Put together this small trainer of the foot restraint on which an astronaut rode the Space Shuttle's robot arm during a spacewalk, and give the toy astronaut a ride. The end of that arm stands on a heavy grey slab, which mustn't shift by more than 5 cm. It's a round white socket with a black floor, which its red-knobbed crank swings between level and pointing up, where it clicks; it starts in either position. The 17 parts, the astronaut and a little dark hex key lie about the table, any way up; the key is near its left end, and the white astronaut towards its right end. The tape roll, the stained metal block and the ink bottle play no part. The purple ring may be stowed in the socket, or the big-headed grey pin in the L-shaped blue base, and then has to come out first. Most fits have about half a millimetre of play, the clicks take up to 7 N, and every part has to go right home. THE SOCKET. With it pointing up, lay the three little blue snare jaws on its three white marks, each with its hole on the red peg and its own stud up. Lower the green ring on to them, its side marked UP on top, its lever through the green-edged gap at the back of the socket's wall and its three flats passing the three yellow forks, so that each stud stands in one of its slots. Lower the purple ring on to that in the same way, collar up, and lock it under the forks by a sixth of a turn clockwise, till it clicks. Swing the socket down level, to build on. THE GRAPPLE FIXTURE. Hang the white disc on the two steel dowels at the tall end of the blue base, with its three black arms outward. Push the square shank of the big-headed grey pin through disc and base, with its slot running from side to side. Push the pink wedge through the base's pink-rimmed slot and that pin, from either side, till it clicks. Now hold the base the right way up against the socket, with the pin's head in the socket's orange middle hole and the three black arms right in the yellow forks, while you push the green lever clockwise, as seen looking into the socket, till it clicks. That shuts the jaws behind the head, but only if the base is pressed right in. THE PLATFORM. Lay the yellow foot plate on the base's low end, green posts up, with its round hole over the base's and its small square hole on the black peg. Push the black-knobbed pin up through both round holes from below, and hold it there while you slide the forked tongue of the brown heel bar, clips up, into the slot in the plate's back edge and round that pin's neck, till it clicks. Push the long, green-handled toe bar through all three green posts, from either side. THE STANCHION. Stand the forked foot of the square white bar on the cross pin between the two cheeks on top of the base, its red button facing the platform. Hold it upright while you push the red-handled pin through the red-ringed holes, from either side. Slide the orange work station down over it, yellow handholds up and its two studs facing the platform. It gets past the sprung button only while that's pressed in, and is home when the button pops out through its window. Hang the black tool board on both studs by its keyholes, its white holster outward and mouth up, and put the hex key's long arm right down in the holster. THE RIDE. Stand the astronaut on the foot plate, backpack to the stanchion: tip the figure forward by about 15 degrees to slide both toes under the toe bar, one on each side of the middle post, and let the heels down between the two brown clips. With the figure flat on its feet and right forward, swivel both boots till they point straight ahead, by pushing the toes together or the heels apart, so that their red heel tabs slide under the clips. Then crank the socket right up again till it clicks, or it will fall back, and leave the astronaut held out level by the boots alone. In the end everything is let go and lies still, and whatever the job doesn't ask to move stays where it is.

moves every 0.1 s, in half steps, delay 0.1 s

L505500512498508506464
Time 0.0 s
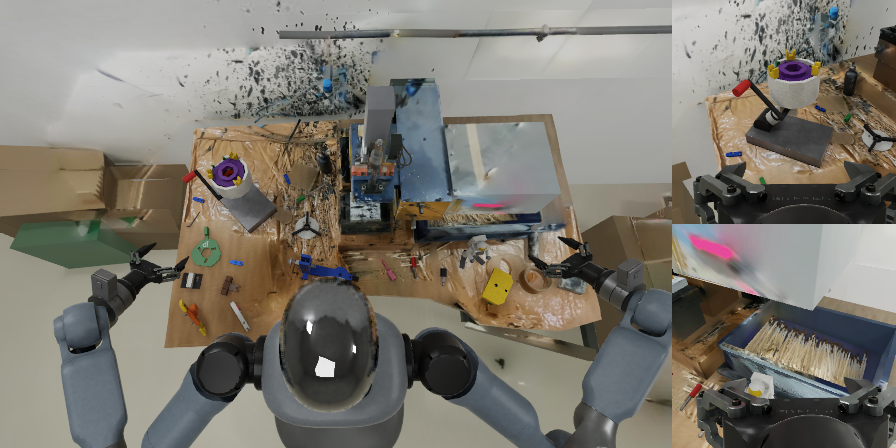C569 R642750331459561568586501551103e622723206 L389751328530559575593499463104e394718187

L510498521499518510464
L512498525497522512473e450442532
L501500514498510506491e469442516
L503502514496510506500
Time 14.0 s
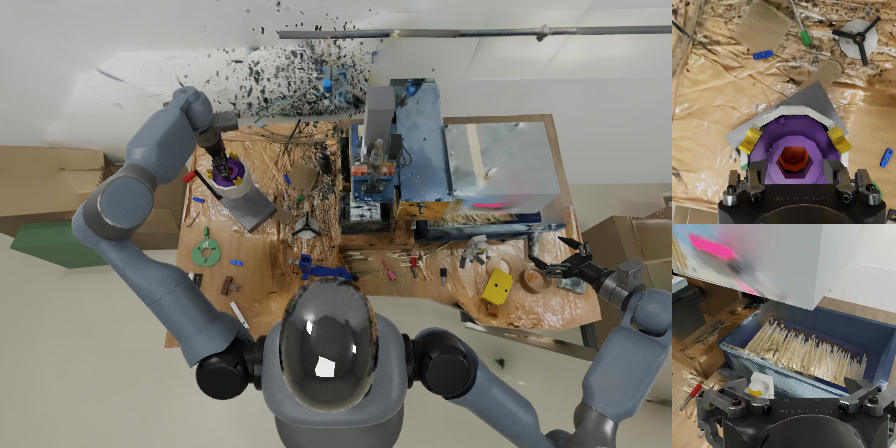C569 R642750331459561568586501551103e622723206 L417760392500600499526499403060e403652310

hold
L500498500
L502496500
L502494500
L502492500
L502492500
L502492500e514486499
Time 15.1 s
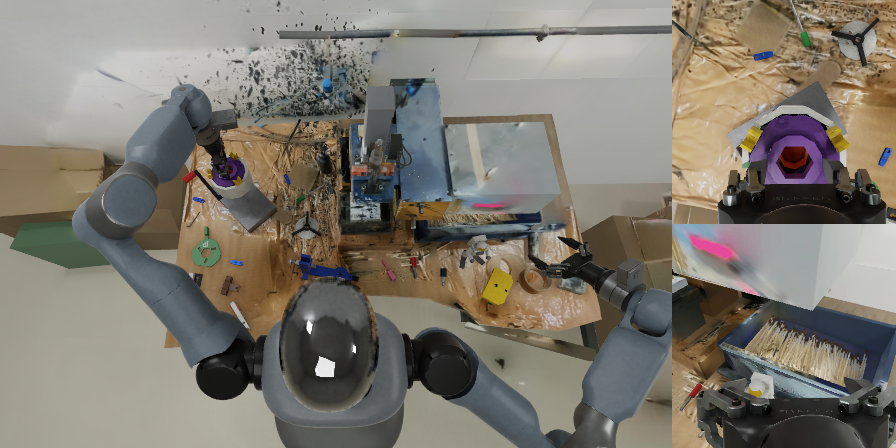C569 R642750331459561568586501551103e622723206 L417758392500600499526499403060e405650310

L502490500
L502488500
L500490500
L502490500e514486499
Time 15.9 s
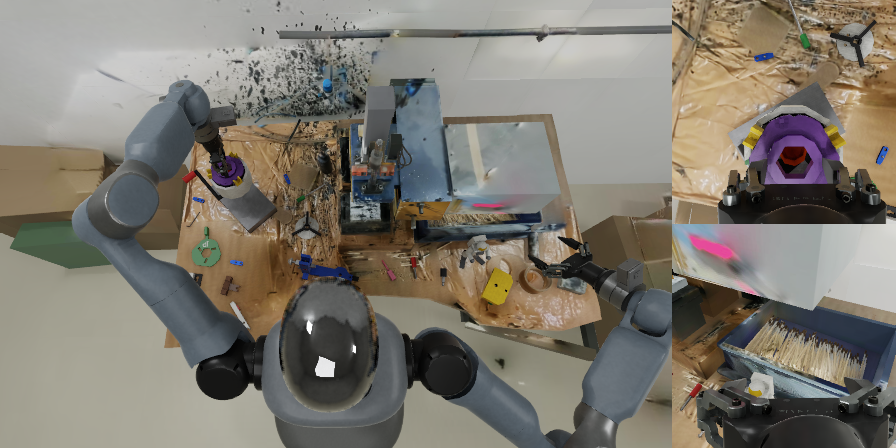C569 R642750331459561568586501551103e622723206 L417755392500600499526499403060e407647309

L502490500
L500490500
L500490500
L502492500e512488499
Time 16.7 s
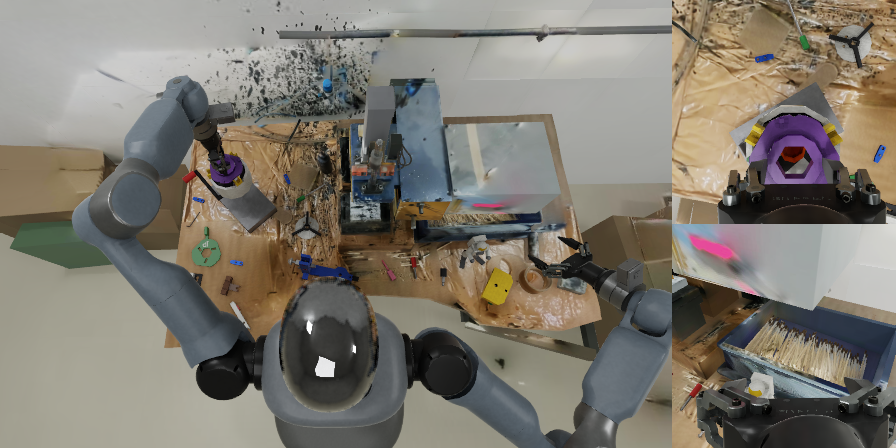C569 R642750331459561568586501551103e622723206 L417751392500600499526499403060e409645308

L502490502
L502490500
L500492500
hold
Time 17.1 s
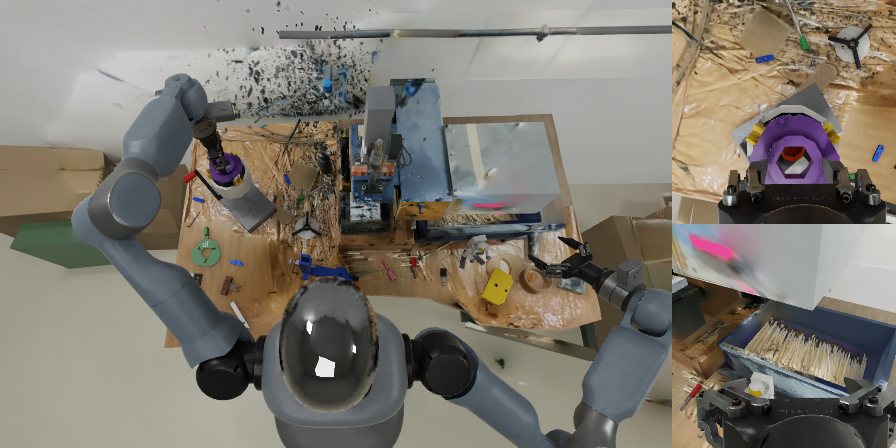C569 R642750331459561568586501551103e622723206 L417750392500600499526499403060e409644308

hold
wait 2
L503496490
L506494477
L508494471
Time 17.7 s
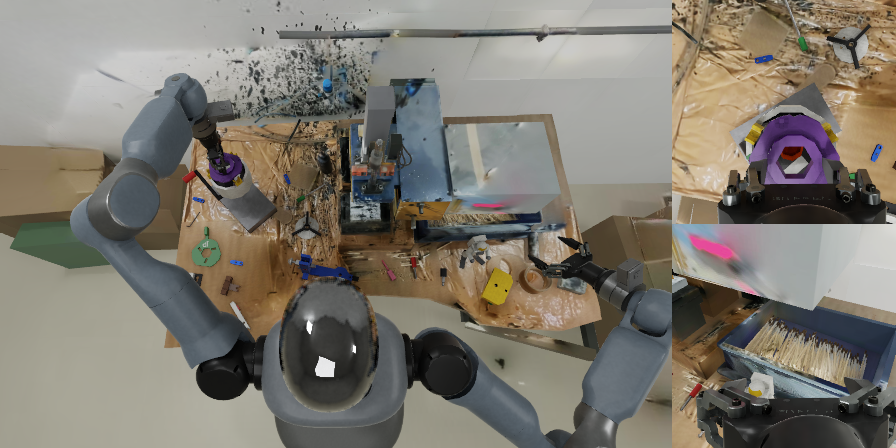C569 R642750331459561568586501551103e622723206 L417748391500600499526499403060e409643306

L508496469
L508494471502502500490
L508494471
L508494469
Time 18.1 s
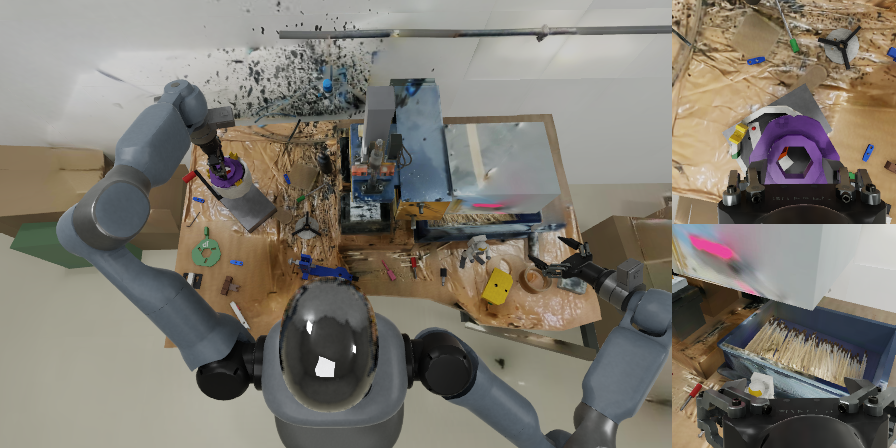C569 R642750331459561568586501551103e622723206 L419747386500600500525500403060e407640302

L506496473e505482482
L506500473e507482481
L508502471
L510504469
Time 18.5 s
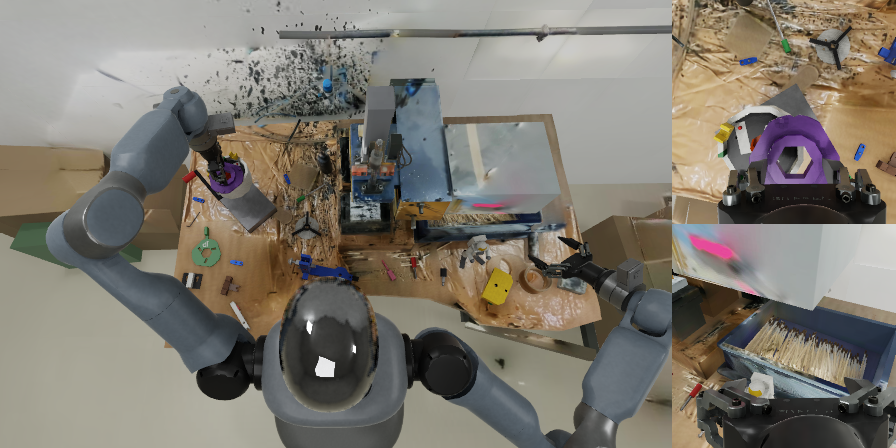C569 R642750331459561568586501551103e622723206 L420746380500600500525500403060e407637298

L510504469500502498490
L510504469
L510504469
L512502469e504484480
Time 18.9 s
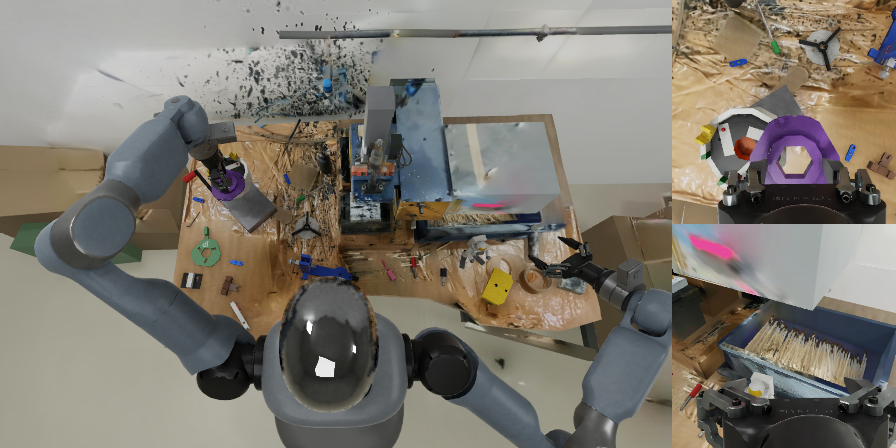C569 R642750331459561568586501551103e622723206 L421747375501600500524500403060e405635293

L510502473e509484481
L508506475
L508512473
L512514471500502500490
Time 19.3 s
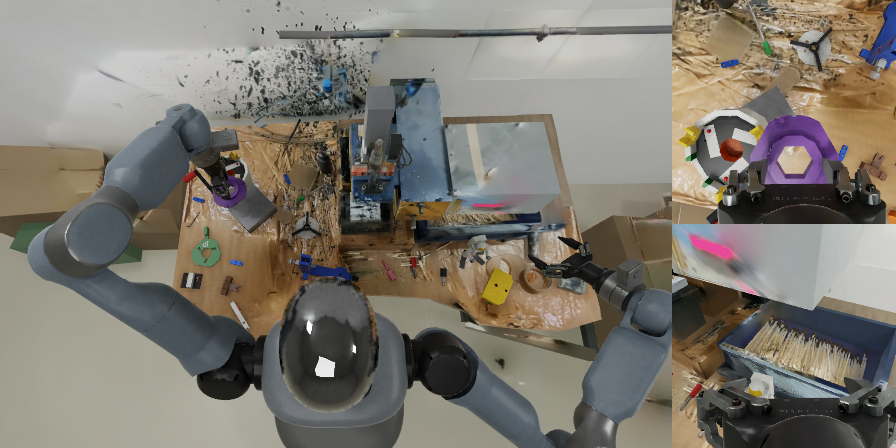C569 R642750331459561568586501551103e622723206 L423747370501600500524500403060e406632290

L512512471
L512512471
L510514471e511486485
L512514471e515484485
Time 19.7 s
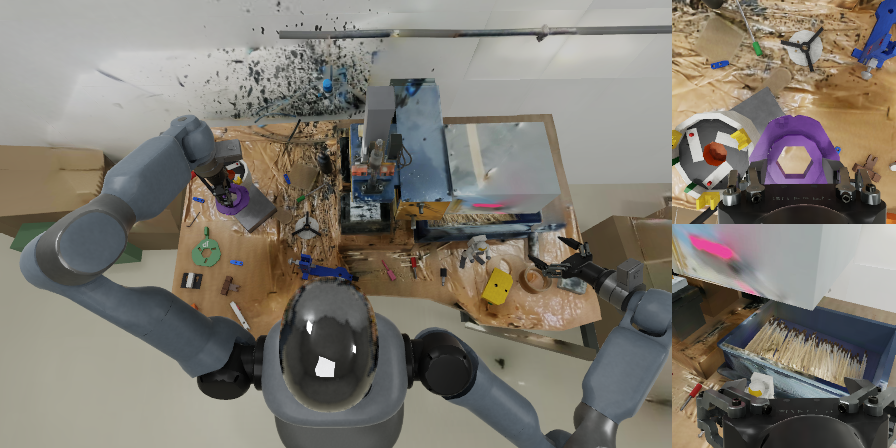C569 R642750331459561568586501551103e622723206 L425749365501600501524500403060e404631287

L508510475500502500490
L508514477
L508520479
L510522477e512492497
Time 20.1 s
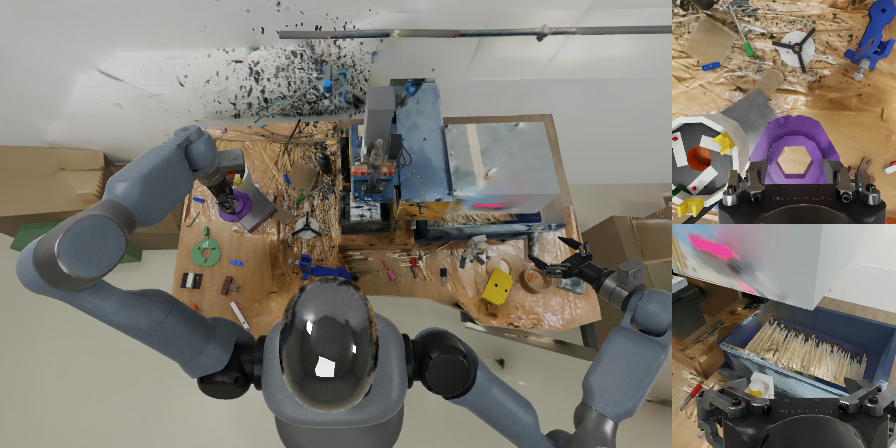C569 R642750331459561568586501551103e622723206 L427752360501600501523501403060e406629285

L510522477e516488497
L508522477
L510522477
L510522477
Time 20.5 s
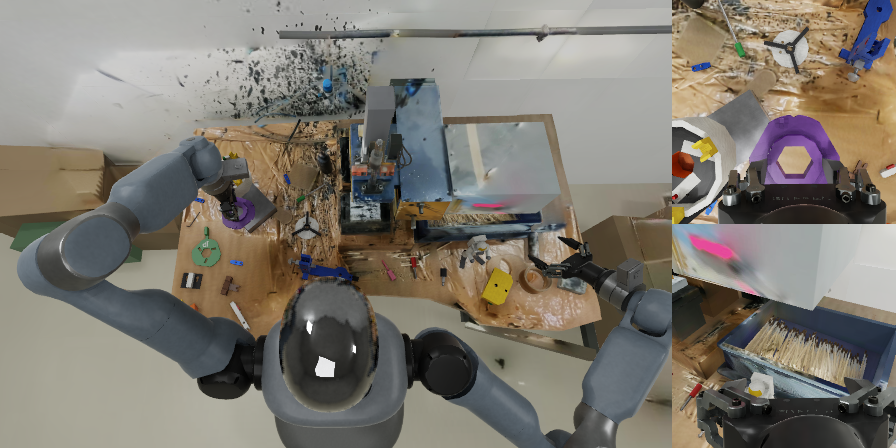C569 R642750331459561568586501551103e622723206 L429756356501600501523501403060e407628284

L508518479500502498490
L509520481e514492501
L509524485e519492507
L507528485
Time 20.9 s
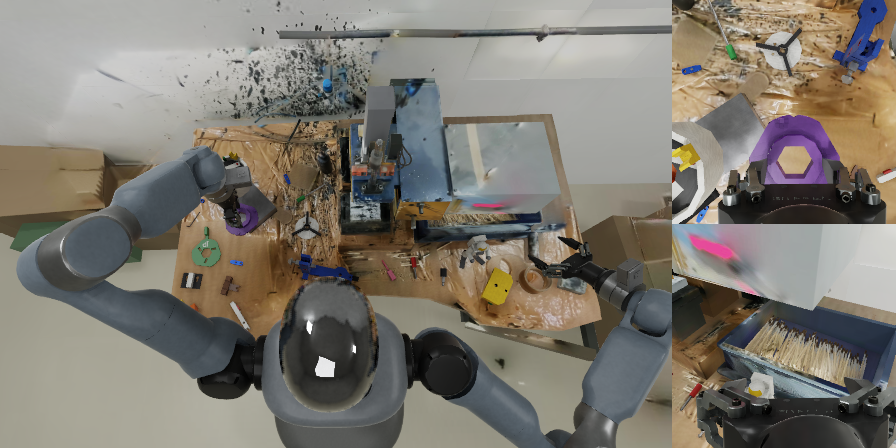C569 R642750331459561568586501551103e622723206 L430760353502600502522501402060e408628285

L507532483
L509530481
L511530483
L511530483e511500513
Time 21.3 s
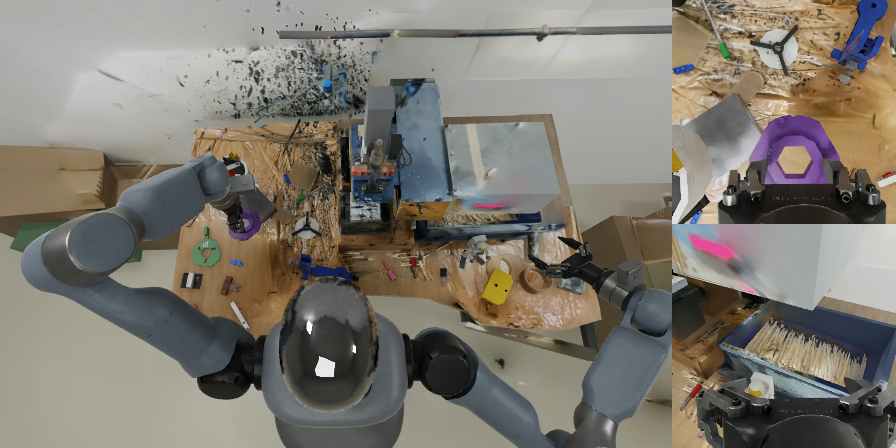C569 R642750331459561568586501551103e622723206 L432766351502600501522501402060e409629286

L509526485e515498513
L505526486
L505530490
L507534487
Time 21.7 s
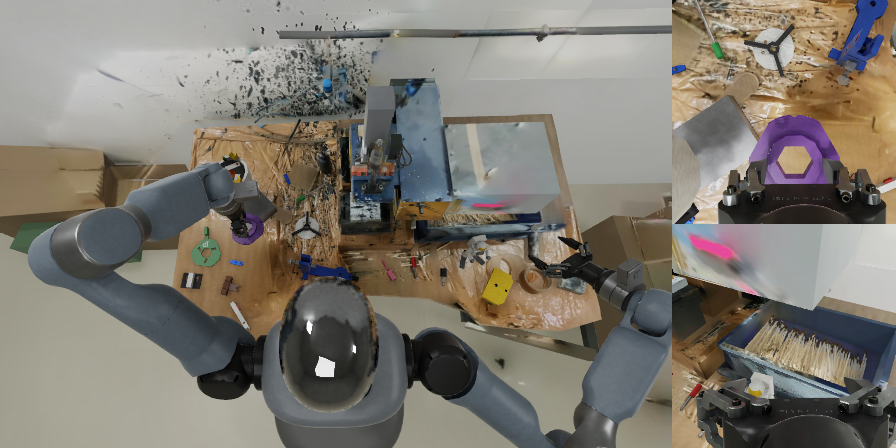C569 R642750331459561568586501551103e622723206 L433770349502600502522501402060e410629289

L509532489
L511532487
L509532489e510506519
L509532487e512506521
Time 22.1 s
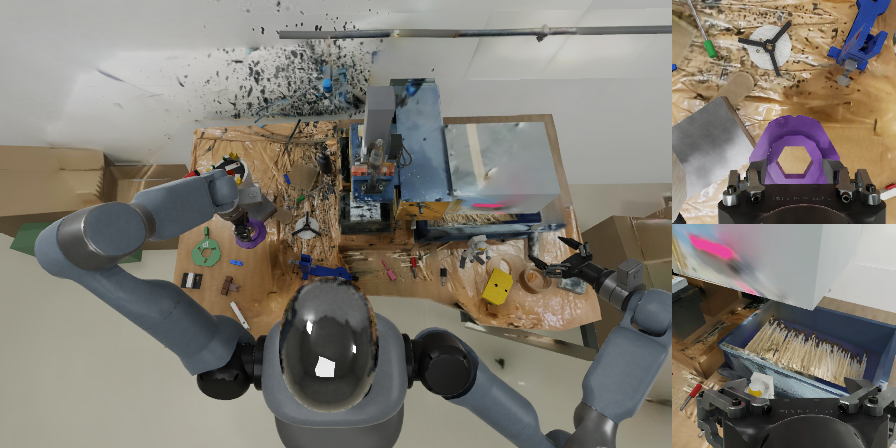C569 R642750331459561568586501551103e622723206 L435777347502600501522501402060e410631293

L505526490
L505528490
L508530493
L509532491
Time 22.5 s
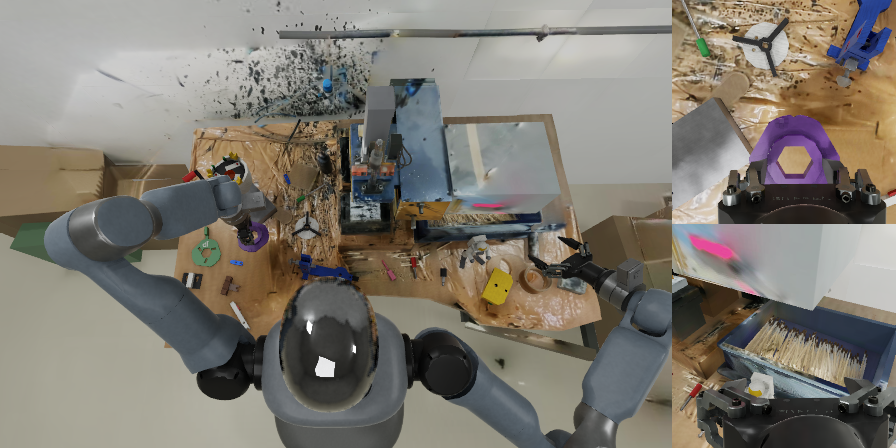C569 R642750331459561568586501551103e622723206 L435782347502600501522501402060e411633297

L508532493
L508532493
L508532493
L508532493
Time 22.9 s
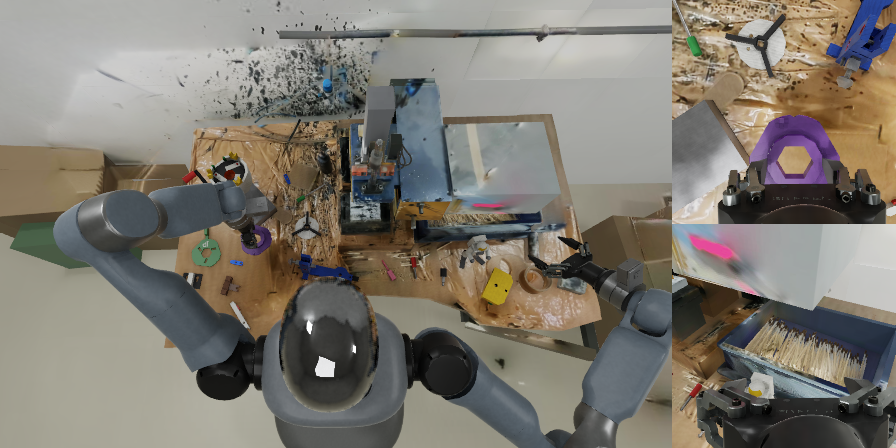C569 R642750331459561568586501551103e622723206 L436787346502600501522501402060e411636300

L508528495
L508528497e510512521
L506528500e510514523
L502532500
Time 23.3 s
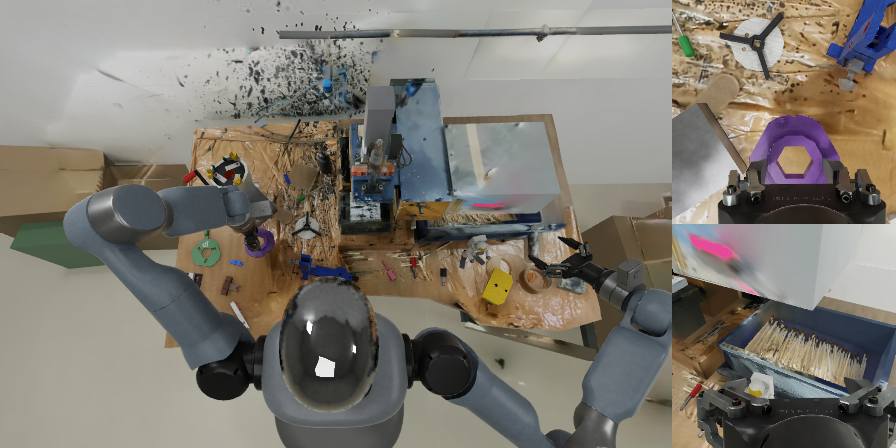C569 R642750331459561568586501551103e622723206 L438793346502600501522501402060e412640305

L504532500
L506532500
L508530499
L506530500
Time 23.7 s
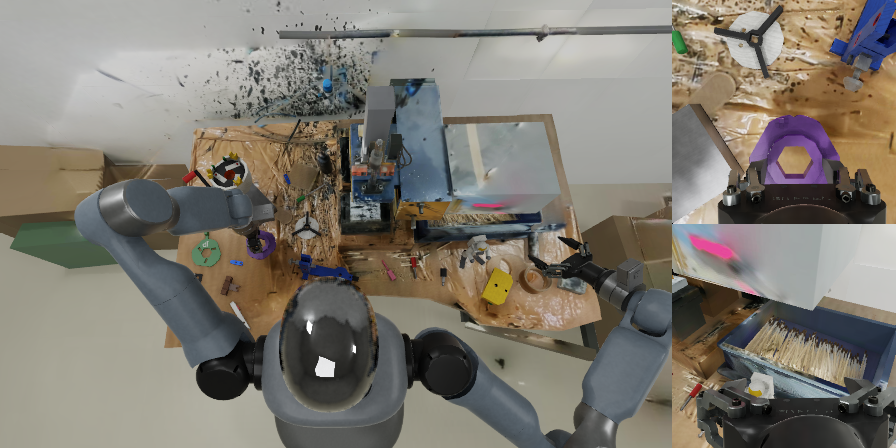C569 R642750331459561568586501551103e622723206 L438799346502600501522500402060e412644309

L506526502
L504526500
L504524500
L504522500
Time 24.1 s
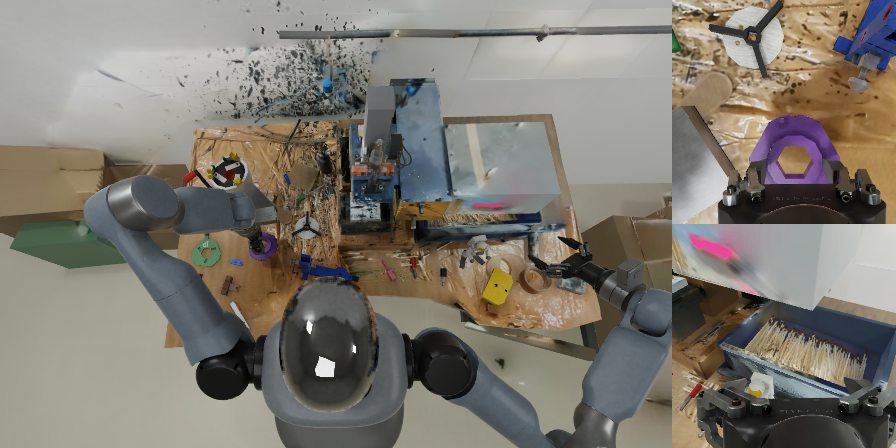C569 R642750331459561568586501551103e622723206 L438803346502600501522501402060e413647312

L504520500
L504518500
L504516500
L504514500
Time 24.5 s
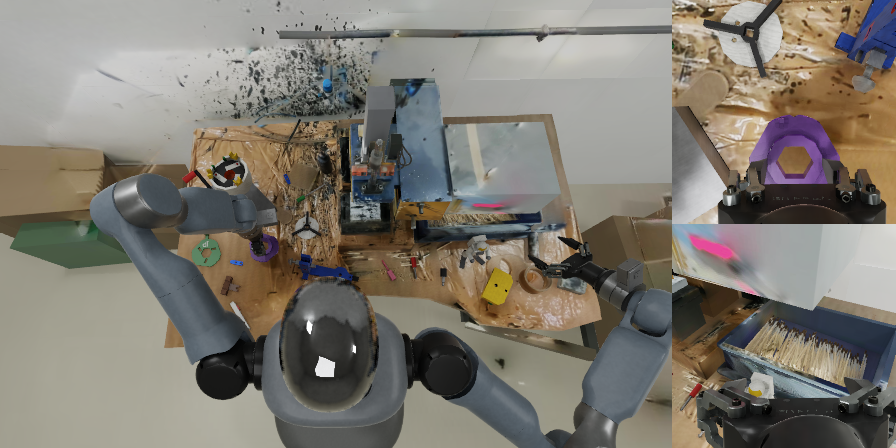C569 R642750331459561568586501551103e622723206 L439807346502600501522500402060e413649315

L502514500
L502514500
L504512500
L504510500
